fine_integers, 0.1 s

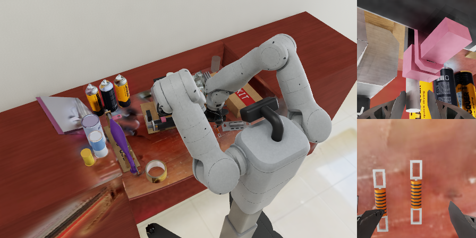R 350 -42 58, 0 0 -100, 22 98 0, 63. L 491 154 170, 71 20 -67, -29 96 -2, 24. Camera -363 525 1178, 57 -31 -76, -48 -88 0
34982,-4170,5779,3400,31227,9,6316,49086,15374,16953,-3514,22810,1266,2357

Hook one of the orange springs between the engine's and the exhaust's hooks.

35004,-4188,5772,3383,31235,1,6366,47722,14917,19020,-3485,22797,1224,2438
